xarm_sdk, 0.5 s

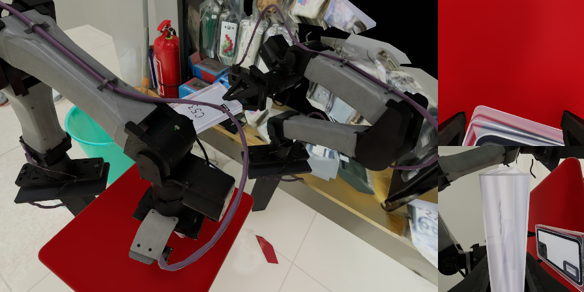R 11 -128 536, -28 94 -21, 7 -20 -98, 22. L -220 24 399, -5 4 -100, 46 89 1, 74. Camera -415 2 861, 65 -18 -74, -18 -98 9
right.set_servo_cartesian([11.2, -127.8, 536.2, -102.2, -0.5, 16.7])
right.set_gripper_position(211)
left.set_servo_cartesian([-220.0, 23.6, 398.9, 179.3, -3.9, 152.9])
left.set_gripper_position(698)

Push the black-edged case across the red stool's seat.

right.set_servo_cartesian([11.2, -127.8, 536.2, -102.2, -0.6, 16.7])
right.set_gripper_position(149)
left.set_servo_cartesian([-190.3, 14.7, 400.8, 179.2, 0.5, 152.8])
left.set_gripper_position(705)
